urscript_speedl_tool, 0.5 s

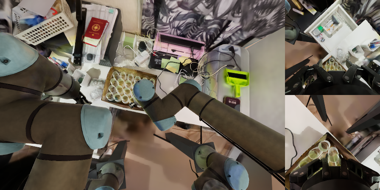R 33 654 92, 0 100 0, -83 0 -56, 39. L -223 480 92, -2 100 -2, -57 0 82, 88. Camera 722, 8 98 20, 100 -8 0

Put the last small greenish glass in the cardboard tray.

speedl(in_tool([0.000, 0.000, -0.006, 0.00, 0.00, 0.00]), a=5) # right
rq_move(98) # right
speedl(in_tool([0.000, 0.000, 0.000, 0.00, 0.00, 0.00]), a=5) # left
rq_move(0) # left
